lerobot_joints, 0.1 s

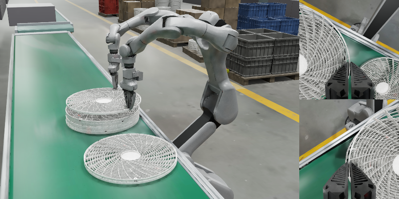R joints 61 -72 -154 -83 -13 51 55, 428 -475 152, 0 0 -100, 54 84 0, 6. L joints -43 1 126 -87 -34 6 -58, 445 -83 154, 0 -1 -100, -46 89 -1, 5. Camera 972 1684 873, -32 -88 -34, -94 34 0
{"right_j1.pos": 61.2, "right_j2.pos": -71.9, "right_j3.pos": -153.5, "right_j4.pos": -83.0, "right_j5.pos": -13.1, "right_j6.pos": 51.0, "right_j7.pos": 54.9, "right_grip.pos": 5, "left_j1.pos": -43.0, "left_j2.pos": 0.6, "left_j3.pos": 126.3, "left_j4.pos": -86.7, "left_j5.pos": -33.5, "left_j6.pos": 6.3, "left_j7.pos": -58.4, "left_grip.pos": 5}

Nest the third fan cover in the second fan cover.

{"right_j1.pos": 62.7, "right_j2.pos": -71.9, "right_j3.pos": -154.0, "right_j4.pos": -89.9, "right_j5.pos": -10.7, "right_j6.pos": 44.4, "right_j7.pos": 57.8, "right_grip.pos": 0, "left_j1.pos": -45.3, "left_j2.pos": 5.6, "left_j3.pos": 128.7, "left_j4.pos": -92.5, "left_j5.pos": -32.3, "left_j6.pos": 5.7, "left_j7.pos": -56.1, "left_grip.pos": 0}
